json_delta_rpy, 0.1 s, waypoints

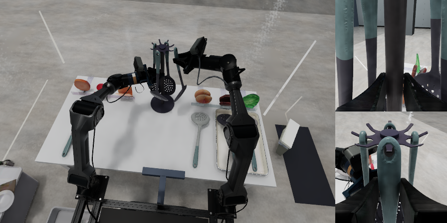R 479 -31 385, 36 89 -29, 93 -37 3, 23. L 505 44 262, 38 -92 0, -92 -38 0, 19. Camera -133 -40 913, 54 4 -84, 11 -99 3

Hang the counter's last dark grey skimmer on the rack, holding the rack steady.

{"right": {"position": {"x": 1.7, "y": 5.1, "z": -4.0}, "rotation": {"roll": 0.0, "pitch": 0.1, "yaw": 0.2}, "grip": 0.00}, "left": {"position": {"x": 0.4, "y": -0.3, "z": 0.0}, "rotation": {"roll": 0.4, "pitch": 0.3, "yaw": -0.5}, "grip": 0.00}}
